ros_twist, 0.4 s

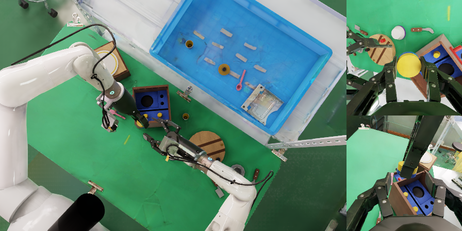R 408 27 275, -2 92 -39, 96 13 26, 62. L 403 63 264, -5 -41 -91, 0 91 -41, 41. Camera 329 -141 1539, 13 10 -99, 60 -80 0

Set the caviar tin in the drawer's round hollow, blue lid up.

right_twist: {linear: {x: -0.005, y: 0.038, z: -0.014}, angular: {x: 0.01, y: 0.03, z: -0.01}}
right_gripper: {position: 0.062}
left_twist: {linear: {x: 0.000, y: 0.000, z: 0.000}, angular: {x: 0.00, y: 0.00, z: 0.00}}
left_gripper: {position: 0.029}
